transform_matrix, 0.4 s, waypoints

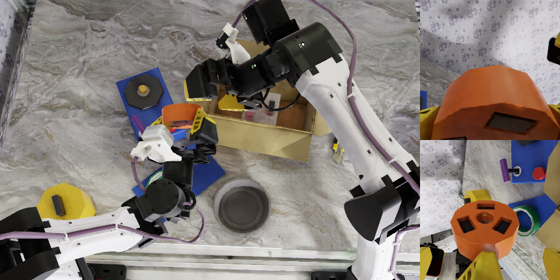R 322 27 274, -12 75 -65, 19 -62 -76, 92. L 301 77 236, 100 -2 6, -5 -86 51, 80. Camera -3 -5 935, 35 3 -94, 4 -100 -2
right matrix: 0.974 0.195 -0.118 0.322 0.215 -0.620 0.755 0.027 0.074 -0.760 -0.645 0.274; gripper: 0.092
left matrix: -0.043 -0.051 0.998 0.301 0.510 -0.860 -0.022 0.077 0.859 0.507 0.063 0.236; gripper: 0.080

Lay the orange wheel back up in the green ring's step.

right matrix: 0.974 0.187 -0.126 0.314 0.216 -0.617 0.756 0.065 0.064 -0.764 -0.642 0.246
left gripper: 0.040
